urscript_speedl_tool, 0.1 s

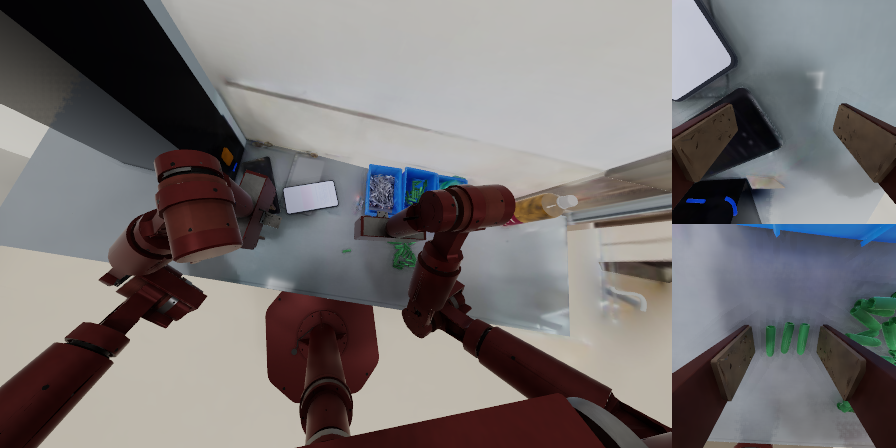R 157 518 61, 0 100 -1, 100 0 -5, 47. L -138 485 91, 0 100 0, -28 0 -96, 74. Base. Head -8 80. Camera 531, 9 98 18, 100 -9 0

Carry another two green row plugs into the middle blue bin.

speedl(in_tool([0.000, 0.000, 0.000, -0.01, -0.01, 0.05]), a=5) # right
rq_move(115) # right
speedl(in_tool([0.000, 0.000, 0.000, 0.00, 0.00, 0.00]), a=5) # left
rq_move(0) # left
set_base([0.000, 0.000, 0.00])
set_head([0.00, 0.00])
